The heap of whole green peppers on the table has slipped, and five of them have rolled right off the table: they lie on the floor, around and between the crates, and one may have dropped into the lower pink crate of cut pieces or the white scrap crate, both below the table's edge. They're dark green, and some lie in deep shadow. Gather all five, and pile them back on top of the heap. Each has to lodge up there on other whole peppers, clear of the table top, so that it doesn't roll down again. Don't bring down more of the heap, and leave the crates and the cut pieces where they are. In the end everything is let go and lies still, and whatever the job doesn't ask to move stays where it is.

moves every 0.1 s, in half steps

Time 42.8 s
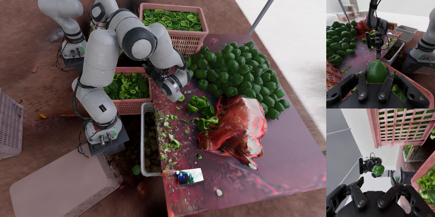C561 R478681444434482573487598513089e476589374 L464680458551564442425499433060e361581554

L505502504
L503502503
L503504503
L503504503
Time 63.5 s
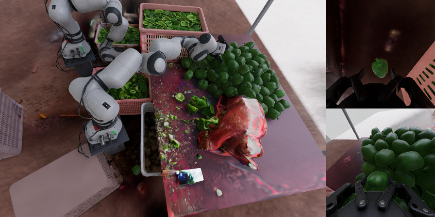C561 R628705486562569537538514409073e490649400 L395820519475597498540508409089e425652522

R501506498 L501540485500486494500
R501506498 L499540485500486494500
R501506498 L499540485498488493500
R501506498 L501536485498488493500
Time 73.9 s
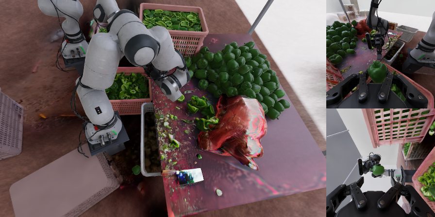C561 R477681445433482572482598507089e478588368 L464680459551564443426499433056e361580552

R464486544471494532500
R462484550469496533500
R460484549467496532500
R451484557465498530500
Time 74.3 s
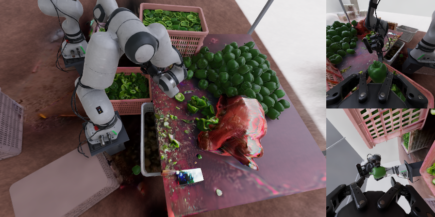C561 R472680450433480571466594494089e477588370 L464680459551564443426499433056e361580552

R448484560468498524500
R449484558472500519500
R452486550479502509500
R461490541486504503500
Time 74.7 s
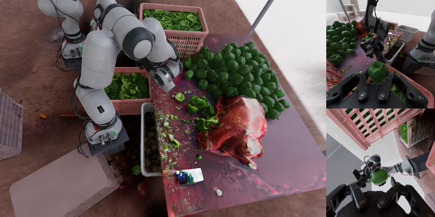C561 R465677459432479571454587482089e472586373 L464680459551564443426499433056e361580552

R469494533490506498500
R479498522492508497500
R482500519492508497500
R486500516492508497500
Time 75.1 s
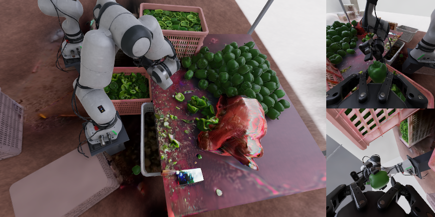C561 R462676462432479571454586481089e471585373 L464680459551564443426499433056e361580552

R483500517492508497500
R482500519493506495500
R480500518493506495500
R480500518493506495500
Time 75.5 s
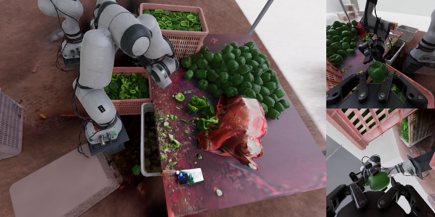C561 R460675464433479571453586481089e470585374 L464680459551564443426499433056e361580552

R486500516493506495500
R490502511493506495500
R493502506493506495500
R496502505493508495500
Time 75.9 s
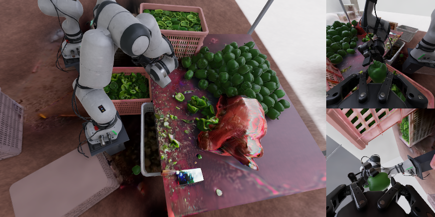C561 R459675465432480571453586480089e469584374 L464680459551564443426499433056e361580552

R496504505493508495460
R496504505493508495460
R493500502494506498460
R495494502498504499460
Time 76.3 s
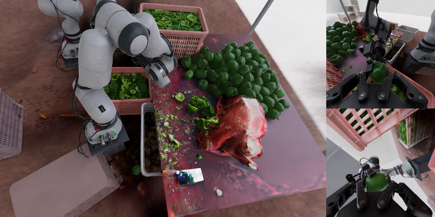C561 R459677466434483573454587479067e468583373 L465680459552564443426499433056e361580552

R495490502500502500460 L497502497
R495490502502500501460 L496502499
R496490505502498501460 L496502499
R496490505
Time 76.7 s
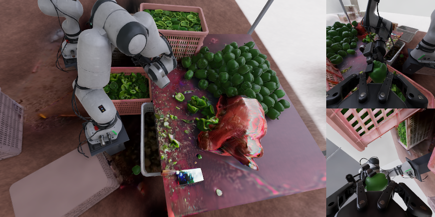C561 R459677465435484574455587479067e467583372 L465679459552564443426499433056e361580552

R496492505 L498502499
R496492505 L498502499
R496492505 L498502499
R496492505 L498502499
R496492505 L498502499
R496492505 L498502499
R496492505 L498502499
R496492505 L498502499
R496492505 L498502499
R496492505 L498502499
R496492505 L498502499
R496492505 L498502499502500501533
R496492505 L498502499502500501533
R496492505 L498502499502500501533
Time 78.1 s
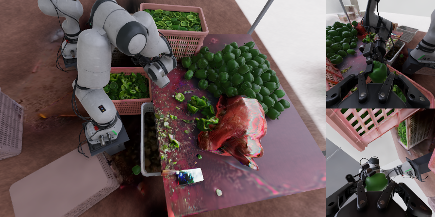C561 R458676466435484574455587479066e466582372 L465680459552564443426499433067e361580552

R497494501 L498502499502500501527
R503498497 L497502501502500501518
R510502495 L497502501500500500509
R510504495
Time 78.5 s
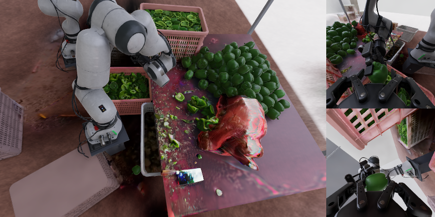C561 R457675467434484573455587479066e465582372 L464680459551564443426500433089e362580551

R510504495
R508504496
R505504498
R501506498
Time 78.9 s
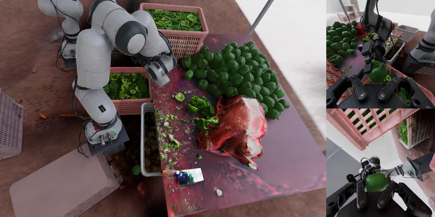C561 R459675466435483574454587480066e466582372 L464680459551564443426500433089e361580551

R499506497
R498506499
R518508479 L478500524501500503500
R538512456 L459500547500502504500
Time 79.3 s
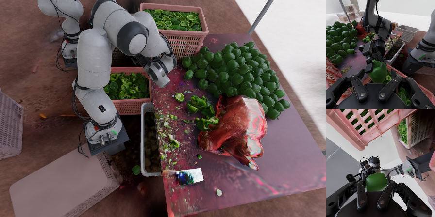C561 R459676465434483573454586479066e467583372 L464680460551565443426500433089e360580552

R550512446 L446500559502502505500
R563514438499504497490 L440496570503502510500
R566514437498504495490 L438490569506502513500
R566514437498502495490 L440484570508502514500
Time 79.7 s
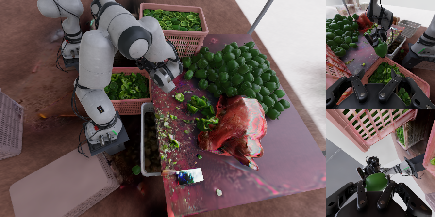C561 R469678455435485574454586478066e471584370 L457682470548570448427499431089e348581557

R569510440496502492490 L451478558508502514500
R572508444495504490490 L460478549508500514500
R573508448495504490490 L468478539506498513500
R576502451493504489490 L470480546511494517500e426532528
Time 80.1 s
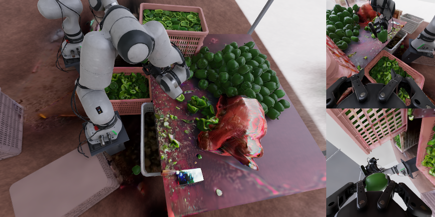C561 R480680446436490576458588477066e474584366 L452681479543577452429496430089e335584561

R579500455492504488490 L470480557516492521500e427530520
R581498460489504490490 L475476568518488521500
R585494465488504487490 L478472571518486520500
R588492471486506486490 L478474571518484520500
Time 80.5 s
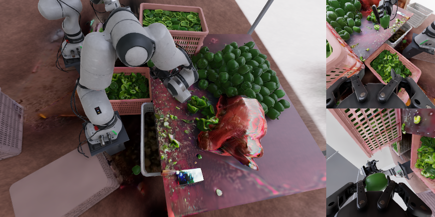C561 R493681439437497578462589473066e475584363 L448680487535585462434494425089e326586561

R588490475487506484490 L475478568519484518500
R592490483485506482490 L473478567519482518500
R594490488482506480490 L471480566519482518500
R595490492480508480490 L471480568520482516500
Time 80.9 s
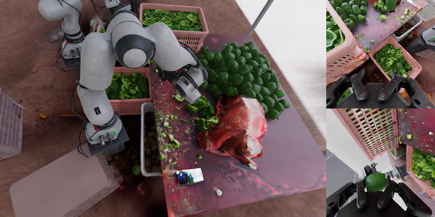C561 R506679435440506579468589469066e476584361 L444679497529592473443495418089e320586558

R596486499480508478490 L469480565520482516500
R597482504479508477490 L470480564518482515500e464512493
R595480508479508477490 L471480562519482513500e468512495
R598478511479510477490 L481480544514488509500
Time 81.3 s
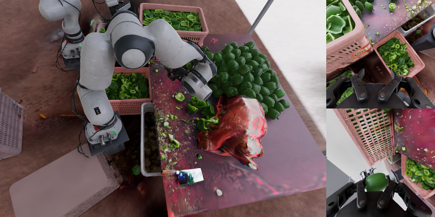C561 R521678435443518580475589462066e476584360 L440679504523596484452497412089e316586556

R599476515479510475490 L489482530509494503500
R596476516481510476490 L496484518
R597476521481510476490 L497486514
R595476525480510478490 L497486514
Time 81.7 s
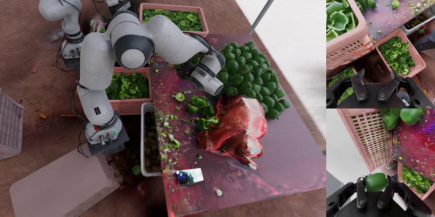C561 R535674436449531581482588456066e476584360 L439678506522597487454499411089e315586556

R597478527480510478490 L497486514
R597480532479510477490 L498486512
R599484532479510475490 L499490508
R600486535481510476490 L499494504
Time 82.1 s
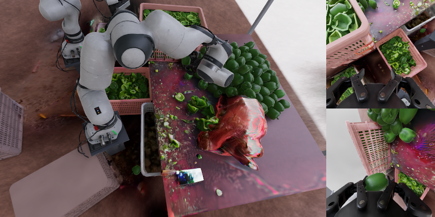C561 R547671438456541580488585449066e476584361 L439677507523597488454500411089e314587556

R601488538481510476490 Le500508513
R605488539481510476490 Le502506511
R604488541481510476490 L499502497
R606488543481512476490 L500504494
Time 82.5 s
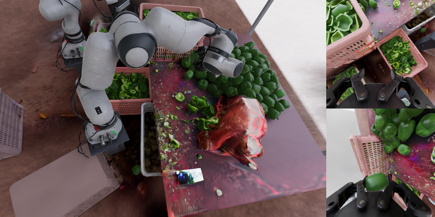C561 R562668442466554577496581442066e478586364 L439676508523597489454501411089e313588556

R606490543482512474490 L500504494
R606490543484512475490e527530525 L500504494
R607490546484512475490e529532526 L500504494
R608490548484512475490 L502502494
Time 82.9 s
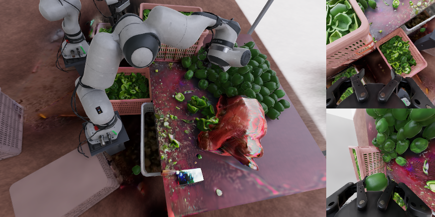C561 R576666446476564574501576435066e481589367 L439677508523597488453500412089e314588557

R607488550484512473490
R608490553484512473490
R608492555485512471490
R607494557487512472490
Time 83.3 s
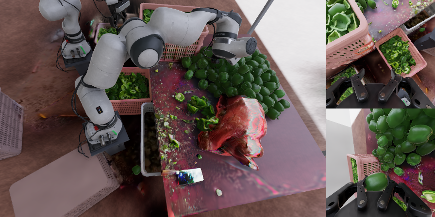C561 R588665450487571570506571430066e484593370 L439677507522597488453500412089e314588557

R610500556486514469490 Le501506509
R611502556487514467490 Le502506511
R610504554487514467490
R610508556485512465490
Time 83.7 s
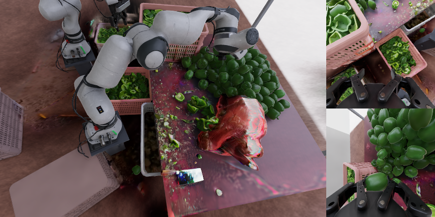C561 R602665456501576565511565424066e488600375 L439677507523597488453500412089e315588558

R610514556485512465490
R608516555486512463490
R605524556487512461490
R603530555487512459490
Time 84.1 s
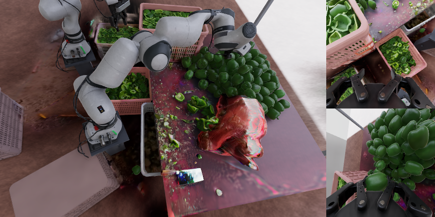C561 R617669462518579558516556418066e493611381 L439677507523597488453500412089e315589559

R596542553488512457490
R590552550488510457490
R583556548488510457490
R570560541489508460490
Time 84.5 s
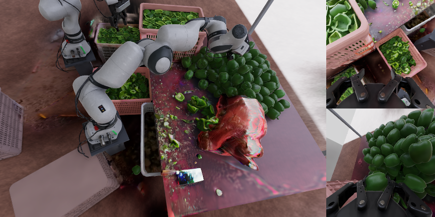C561 R628678466535578551521547414066e495623386 L439677507523597488453500412089e315589559

R559556537490506464490
R546548530492504469490 Le500508511
R538534525493504474490 Le502508511
R532520523496502477490
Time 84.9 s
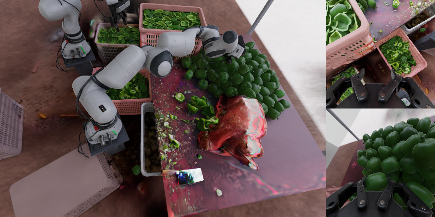C561 R633688469544576547524540412066e497632389 L439677508523597488453500411089e315589560

R525510520497502480490
R521506518498502482490
R516504514499502485490
R514504514499502485490
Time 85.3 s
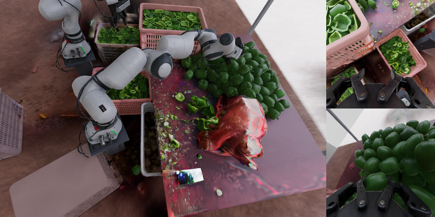C561 R636692470549575545526537411066e497637390 L439677507523597488453500412089e315590560

R514504514499500485490
R512504513499500487490
R512502515499500487490
R510496512499500487490
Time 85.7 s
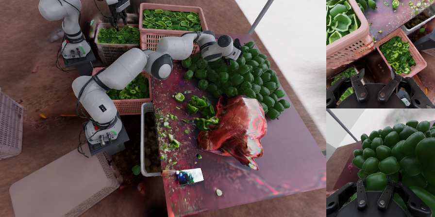C561 R636695470551574544526536410066e497639390 L439677507523597488453500412089e315590560

R510490512500500489490
R508486514500500489490
R508484512500500489490
R507484511500500489490
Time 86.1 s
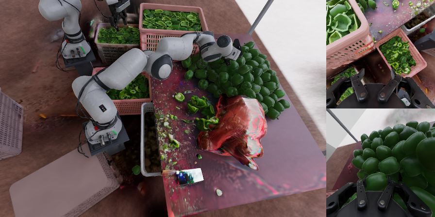C561 R637695470552573544526535410066e497639391 L439677507523597488453500412089e315590560

R507486511499500491490
R505490510500500494490
R504494508
R504498501
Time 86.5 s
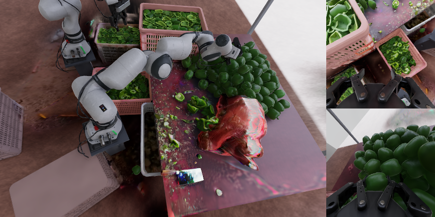C561 R637693472554572544528534410066e497640391 L439677507523597488453500412089e315590560

hold
hold
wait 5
R500506500
R500512500
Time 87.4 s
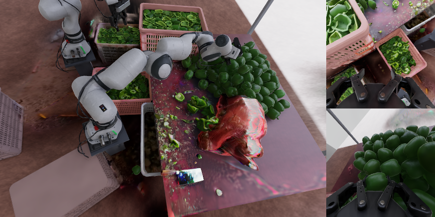C561 R637694471554572544527534410066e497640391 L439677507523597488453500412089e315590560

R499514502
R499518502
R499518502
R501518503
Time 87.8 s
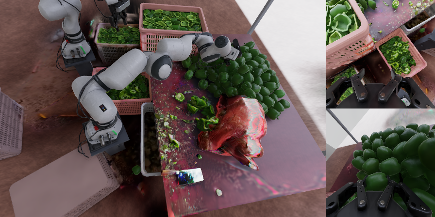C561 R637696471554572543527534410066e497642391 L439677507523597488453500412089e315590560

R501518503
R500518504
R500516504
R500516504
